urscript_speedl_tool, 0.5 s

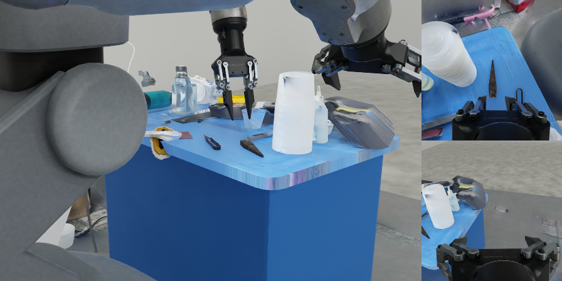R 231 130 699, 40 58 71, 87 0 -49, 103. L 60 232 1007, 12 93 -36, -95 0 -31, 35. Camera 295, 0 27 96, 100 0 0

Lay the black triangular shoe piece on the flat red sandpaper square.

speedl(in_tool([0.000, 0.000, 0.000, 0.00, 0.00, 0.00]), a=5) # right
rq_move(0) # right
speedl(in_tool([0.010, -0.013, 0.019, 0.00, 0.01, 0.00]), a=5) # left
rq_move(169) # left
